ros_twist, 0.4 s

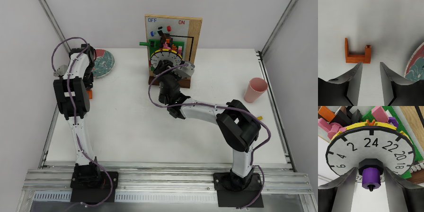R 440 3 251, 99 -11 1, -8 -76 -65, 51. L 462 410 57, -2 50 -86, 98 17 8, 32. Camera -169 18 962, 49 2 -87, 1 -100 -1

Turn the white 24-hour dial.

right_twist: {linear: {x: -0.010, y: 0.000, z: 0.001}, angular: {x: -0.63, y: 0.07, z: -0.04}}
right_gripper: {position: 0.042}
left_twist: {linear: {x: 0.000, y: 0.000, z: 0.000}, angular: {x: 0.00, y: 0.00, z: 0.00}}
left_gripper: {position: 0.031}
